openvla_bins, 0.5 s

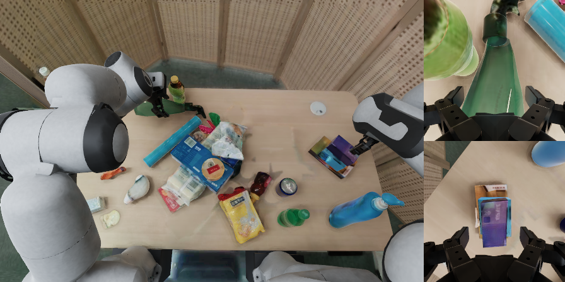R 499 9 771, 1 38 93, -74 62 -25, 72. L -199 -152 1015, 35 33 87, 7 92 -38, 85. Camera 920, 0 -38 -93

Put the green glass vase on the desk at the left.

128 128 128 128 128 128 216 131 130 134 128 128 127 135
